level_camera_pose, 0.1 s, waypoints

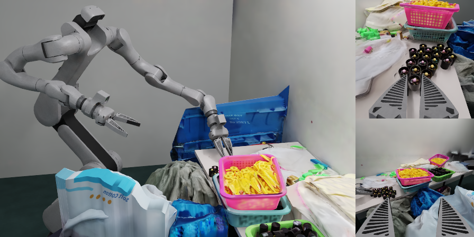R -198 623 1570, 88 36 -31, -33 -1 -94, 119. L 255 867 1814, 27 60 -75, -94 -1 -34, 32. Camera 907, 0 34 94, 100 0 0
R450656643588536469467499406119 L564717704527560425406499466032

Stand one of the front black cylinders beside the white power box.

L564717704528560425406500465019
